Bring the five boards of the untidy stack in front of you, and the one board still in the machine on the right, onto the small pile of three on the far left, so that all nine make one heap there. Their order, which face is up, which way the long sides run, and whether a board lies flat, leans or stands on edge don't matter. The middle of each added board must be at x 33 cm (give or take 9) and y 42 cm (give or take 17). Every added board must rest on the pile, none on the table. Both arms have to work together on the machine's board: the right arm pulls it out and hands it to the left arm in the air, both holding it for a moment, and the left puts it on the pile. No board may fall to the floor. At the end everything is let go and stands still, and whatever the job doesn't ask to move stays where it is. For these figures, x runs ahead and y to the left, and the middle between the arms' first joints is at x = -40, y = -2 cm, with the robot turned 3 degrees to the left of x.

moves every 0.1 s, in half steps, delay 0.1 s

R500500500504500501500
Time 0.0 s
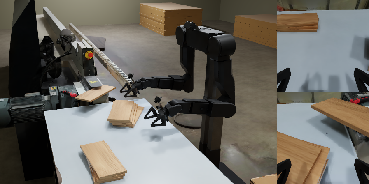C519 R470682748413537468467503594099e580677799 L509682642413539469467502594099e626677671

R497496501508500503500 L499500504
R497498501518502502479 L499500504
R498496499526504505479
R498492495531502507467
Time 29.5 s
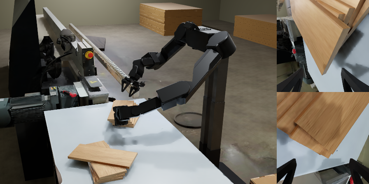C519 R476683747455578456445437445082e528640836 L466688666472551581514586451059e552633634

R520572499500500494500 L515540524
R522568493500498494500 L514538531
R519558490 L515534529
R518554492502500494500 L512528526504502499500
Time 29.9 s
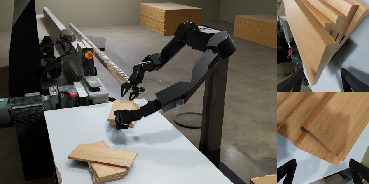C519 R476691747454577456445437445082e529642835 L468694668471551581517586452059e551635638

R519542494 L505518521
R523536495502498494500 L505518510
R522532497503498492500 L510516502499496496500
R523532495505500491500 L516516502498496495500
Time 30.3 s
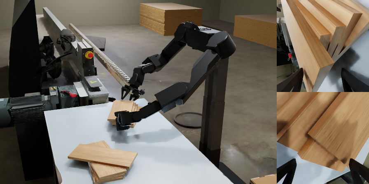C519 R476695746454578456445437445082e529644834 L468697672472550582516587453059e550636640

R521526484503500492500 L522514516e518508485
R516518472500498494500 L525514520e517508487
R515516476500498494500 L522516514497508497500
R519516477498496493500 L519514519501508498500
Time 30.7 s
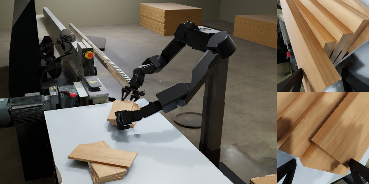C519 R476697745455579458444439444083e529645832 L469697674471551581517586452060e552637638

R519516481498496495500 L515516518
R521514482498496495500 L514514520
R522512480498496495500 L515514524503504497500
R523512477496496494500 L518516528503506497500
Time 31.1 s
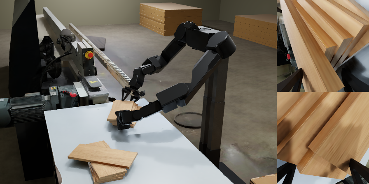C519 R477697743456579457444438445083e529646831 L469697675472551581517586452060e552637638

R524510475496496494500 L516514531503506497500
R522510480498496495500 L515514529503506499500
R521510482498496495500 L515514524
R519510483498496495500 L515516524
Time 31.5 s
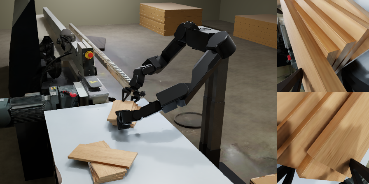C519 R478697742457578456444438445083e529646830 L469697676473551582516586452060e552637638

R519510483498496495500 L515516524
R519510483498496495500 L515514524
R519510483498496495500 L515514524503504497500
R519510483498496495500 L515516524
R519510483498496495500 L515514524
R519510483498496495500 L515514524
R518506479497496497500 L514512533
R518500474496498499500 L511508540504502501500
R520502475496496499500 L517510540
R522504474495494496500 L526510541504506499500
R525506473495490496500 L533512539505506498500
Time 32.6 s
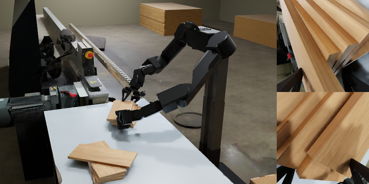C519 R478697742456579457444438445083e529646830 L469697676470551581517586452061e553638637

R527506472495488496500 L539512540505506498500
R530504470495484496500 L549512541507502498500
R533504467493482495500 L555510543507500498500
R534502465493480495500 L563512544507500498500
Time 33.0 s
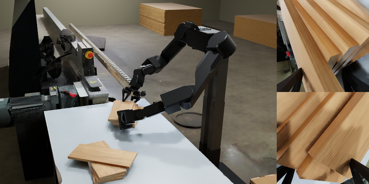C519 R478697741458578454447438443084e528645831 L471697675466551579519586452061e559639633

R534502465493480495500 L565512545508500496500
R531500467495480496500 L567512545508500496500
R529498466495480496500 L568512548508500496500
R529498468494480498500 L570512548508498496500
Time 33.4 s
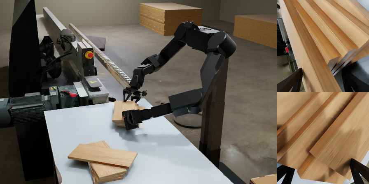C519 R480697740463579450452438438084e526643831 L478697674459551575523586454061e569642627

R527498467492482497500 L571512551508498496500
R526498469492482497500 L572512554510500497500
R524498468494482498500 L572512554510500497500
R524496468494482498500 L571510555508500495500
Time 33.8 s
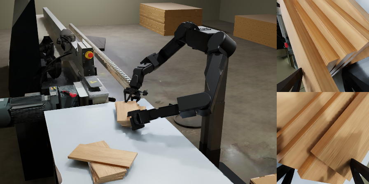C519 R481697739468578447458438434085e524640832 L484697673451551571526586456061e579645623

R525496466494482498500 L571510555508500495500
R525496466494480498500 L571510557510502497500
R526496465494480498500 L573510556510500495500
R526496465492482499500 L573510558508500495500
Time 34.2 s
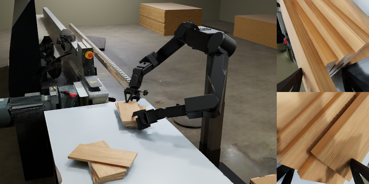C519 R482697738473579444464438430085e522638832 L491697672444550566530586459061e588646621

R527496465492480499500 L573510558508500495500
R528496463492480497500 L572510560510500495500
R528496463494480498500 L572508560510500495500
R531496460494480498500 L573508558511500493500
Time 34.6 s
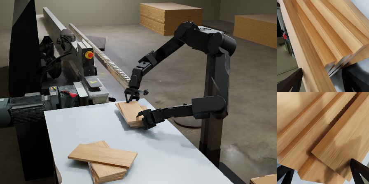C519 R483697737478578442471438427085e520636831 L498697672438550561533586462061e597647619

R531496460492480497500 L573508558511500493500
R534496459493480495500 L572508560510498495500
R534496459493480495500 L572508560508498495500
R536496458492478497500 L573508558511498493500
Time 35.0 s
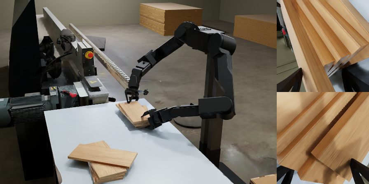C519 R484697736483579441477438425085e518634831 L505697673433550555536587465061e605648619

R539496457492478497500 L573508558511500493500
R540496455493478495500 L571508557511498493500
R542496454491478495500 L569506557508498495500
R543496452491476495500 L570506555508498495500
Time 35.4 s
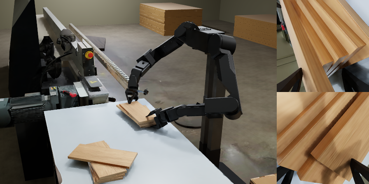C519 R484697735488579440484439423085e516633830 L511697674428549549538587469061e612649619

R545496450491476495500 L568506552511498493500
R546498449493476495500 L566506552511496493500
R547498447491476495500 L563506548508494495500
R548498443491476495500 L564506546508496495500
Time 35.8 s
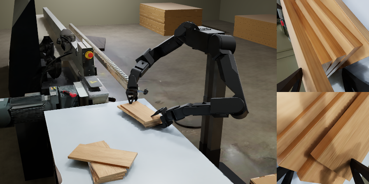C519 R486697733494579439492439421085e514631828 L519697676424549542541587473061e620650620

R551498442491476495500 L563506544508496495500
R554498439491476495500 L562506539506494494500
R556498439491474495500 L560506539506494494500
R556496439491474495500 L559506538506494494500
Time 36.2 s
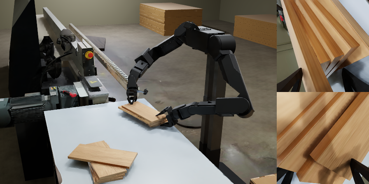C519 R486697731499579439500439421085e512630826 L527697678420548535543587478061e627650622

R558496438492474493500 L557506536506492494500
R558496438490474492500 L558506534506492494500
R560496439490474492500 L556506533506492494500
R560496439491474495500 L552506532506492496500
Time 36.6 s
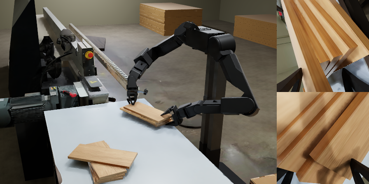C519 R488697729505579439507439421085e509629824 L534697680417549528545587483061e634651624

R562496439491472495500 L549506530506490496500
R562496439492472493500 L549506530506488496500
R561498441492474493500 L546504531506488496500
R561498441492474493500 L544502533506490496500
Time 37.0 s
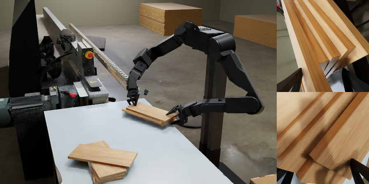C519 R491697725512579440515439422085e507629821 L542697682415548520547587487061e641651627

R563498444492472493500 L540500529506490496500
R565498443494472494500 L540502529505488498500
R565498445494474494500 L540502529505488498500
R566498445494472494500 L540502529507488498500
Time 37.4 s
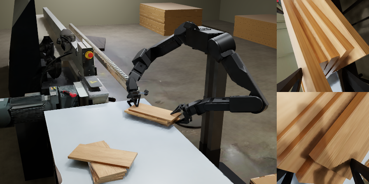C519 R493697721518579441523439424085e505629817 L549697684413549511548587492062e646651630

R500500500500500500500 L500500500500500500500
R500500500500500500500 L500500500500500500500
R505500504 L496500492
R508502501 L500500494
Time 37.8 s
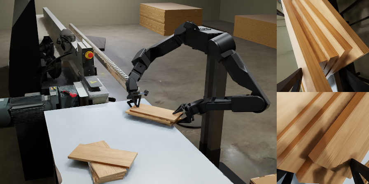C519 R493697720520579442526439425084e504629815 L551697686413549510548587493061e649651632

R508502501 L498498493
R508502501 L496498492
R508502501 L499498491
R508502501 L503498492
R507502505 L507496486498498499500
R504500508 L511494483499498496500
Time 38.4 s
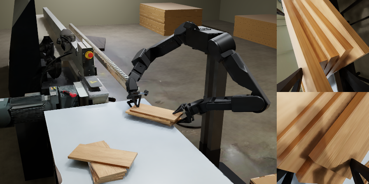C519 R494697720520579442526439425084e504628815 L551697686413548509548587493061e649651632

R493498512 L508492477500500494500
R486498514 L505494468497500490500
R478506513504502501500 L501498467496498492500
R472512513506504502500 L493500472
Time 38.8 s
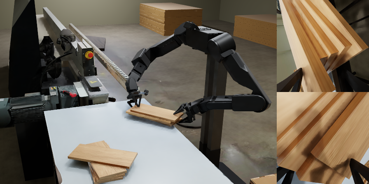C519 R495697720523578442527438427084e504628816 L553697685415552510552585495061e649650631

R475512510503506503500 L495502479
R478510507503506503500 L497506480
R488514510506506502500 L498514482493500495500
R493516512508506501500 L500520483493500491500
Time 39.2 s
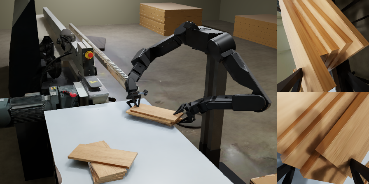C519 R493697721523578442527438426084e504628815 L552697684416553510553585496061e649650630

R502516505506504500500 L493518491495500492500
R514516497 L489516496496498494500
R514516497 L491518495498498495500
R524516494503498497500 L497516497
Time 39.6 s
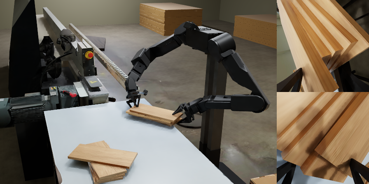C519 R493697721521579443526439425084e504628815 L551697683417554509554584494061e648650630

R529516491502496494500 L500514494
R533516491502496494500 L501514496
R529518491502496494500 L501514496
R527516495501496496500 L501512498501500498500
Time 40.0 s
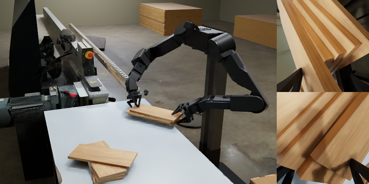C519 R494697720522580443527439425084e504628815 L550697684417554509554584494061e647651631

R530516494500496494500 L500510500
R535516491500496494500 L500512500
R538516490500494494500 L499510502
R538516490500494494500 L499510502
R538516490500494494500 L499508502
R538516490500494494500 L499508502
R538516490500494494500 L499508502
R538516490500494494500 L499508502
R538516490500494494500 L499508502
R538516490500494494500 L499508502
R538516490500494494500 L499508502
R541514487498496495500 L495500507500500500500
R544512484498496495500 L492492510
R550508480496494494500 L496492516502500501500
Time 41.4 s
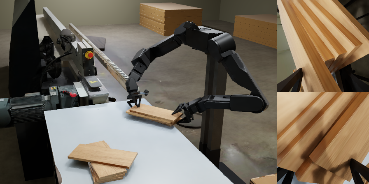C519 R494697719521580443527439425084e504628815 L550697684416554508554584494061e647651631

R556506475496490492500 L500490519
R559506472495488492500 L507494522
R562506469495486492500 L512496521506498500500
R565506466495482492500 L518498521506494500500
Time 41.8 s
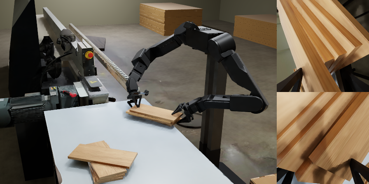C519 R494697719520580443527440425084e504628814 L550697684417555506554584493061e647652632

R568506465495480492500 L522498523504494499500
R569506461495480490500 L527498527504494499500
R570506459497480490500 L527496527506492500500
R569504457496478492500 L530498530507492498500
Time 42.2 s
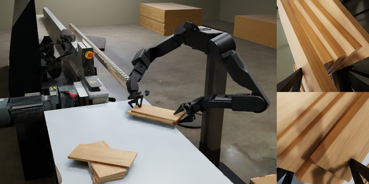C519 R497697718524579444531439427084e504629813 L554697684416554500554584496061e651652635

R568506459496478492500 L527496531506494500500
R564506464496482492500 L520496528506498500500
R562506465496484492500 L516498527507498498500
R562506465496484492500 L513496524506496500500
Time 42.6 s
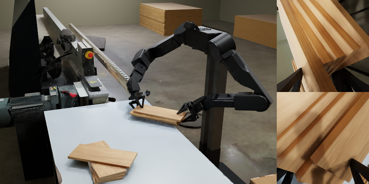C519 R499697716527580446535440429085e503629811 L558697686416554496554584500061e655652638

R563506465496482492500 L515496524506496500500
R563506465497482490500 L515498524506498500500
R561506467497484490500 L511496523506498500500
R560506469496486492500 L509496522
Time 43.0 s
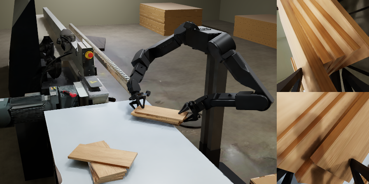C519 R500697715529580447538440430085e502629810 L561697687416554493554584502061e657652640

R560506470496486492500 L505496521
R557506472497488490500 L501496520
R557506472497488490500 L501498520
R556506474497488490500 L500496517
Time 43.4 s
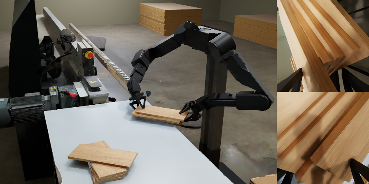C519 R501697714529580447539440431085e502629809 L561697688416554492554584503061e658652640

R556506474496488492500 L500496519
R556506474496488492500 L500496519
R556506474496488492500 L500496517
R556506474496488492500 L500496519
R556506474496488492500 L500496519
R551504478496490492500 L502496513504500501500
R544504484496490492500 L501494509
R527498497498494495500 L506496500502504507500
R507494511501498498500 L508494490500510513500
R498484529497504497500 L514500486498518518509
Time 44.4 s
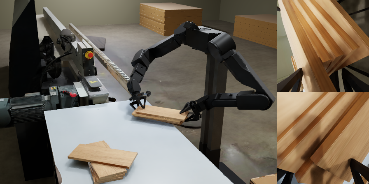C519 R501697714530580447540439431085e502628810 L562697688414551493551586503061e659651640

R486474544492510497500 L517502483498522523509
R480464555486520497500 L518510479498524523512
R481466559482530496500 L519514477496524524507
R490470564479534493500 L521524478497524520509
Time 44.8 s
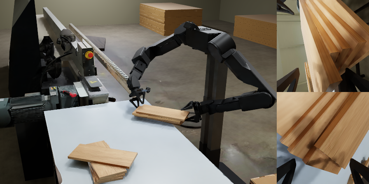C519 R500691720528574439533433433084e505626819 L563693688405531509531595500073e659646634

R491468565479534493500 L518530479498524518506
R488466564479534494500 L511528481499524521507
R487462561479536494500 L504522478498522523505
R488468562481534493500 L497524478497520520506
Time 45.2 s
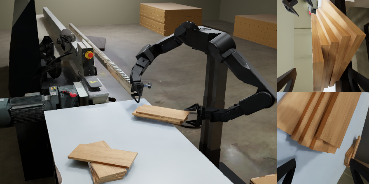C519 R499684729518563424516422440084e513624833 L566694688404515524516599500081e658645631

R491470561482530496500 L496522482500520519500
R489480547488524498500 L478520490498514512500
R493490536494516498500 L461518497498506506500
R496496518498508499500 L451504512
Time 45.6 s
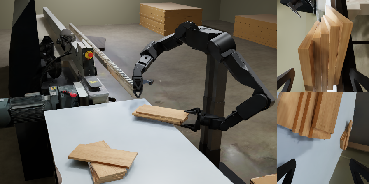C519 R497677738503550414501414450084e522621844 L564697686408502539501600499086e651648630

R495500513 L452500515
R493504514 L463498508
R493504514 L470496506
R493504514 L472496507
